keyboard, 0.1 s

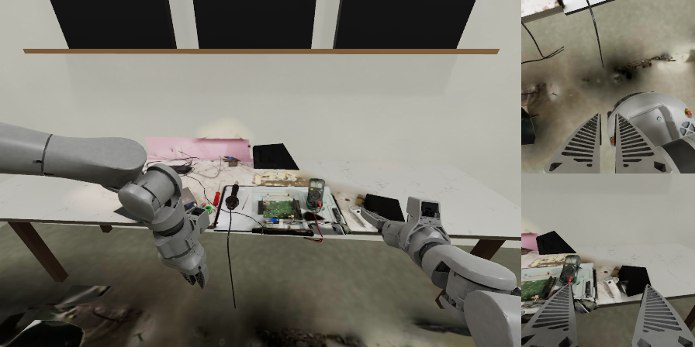R 376 424 486, 19 38 91, 98 0 -20, 119. L -170 540 348, 5 99 13, 94 0 -35, 24. Base. Camera 627, 0 50 87, 100 0 0

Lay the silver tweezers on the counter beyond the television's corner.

R> x1 L> x1 B 5 -2 0.1
